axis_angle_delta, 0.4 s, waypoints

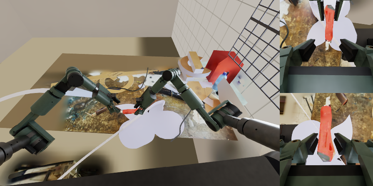R 553 -32 140, 0 49 -87, 100 -1 0, 39. L 559 80 186, 0 -50 -87, -100 -1 0, 59. Base. Head -6 49. Camera 107 -7 821, 66 -7 -75, -10 -99 1

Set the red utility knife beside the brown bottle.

right position: -0.2 0.8 0.1; gripper: 0.0
left position: -0.3 -0.5 -0.3; gripper: 6.0
base: 0.0 0.0 0.0
head: 0.0 -0.2
